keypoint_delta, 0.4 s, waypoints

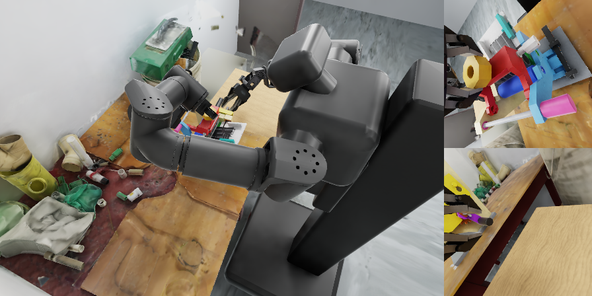R 20 946 898, -67 59 -45, 73 62 -29, 33. L -49 779 718, 37 87 33, -66 -1 76, 52. Camera 1028, 0 82 58, 100 0 0

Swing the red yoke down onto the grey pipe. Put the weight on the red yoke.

R500500500497498500504503498 L485502532570500445491499423
